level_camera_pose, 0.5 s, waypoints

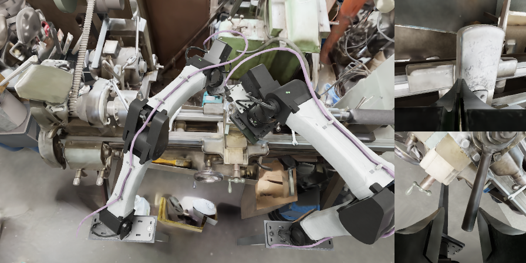R 171 636 308, -13 95 27, 75 -8 66, 45. L 93 723 524, 30 83 46, 94 -34 1, 0. Camera 817, 0 90 44, 100 0 0
R543659327487595527575492566045 L523681381530583546594466501000

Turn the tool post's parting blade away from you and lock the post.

R537659329491594532581489558044 L525680379535583544593463497000
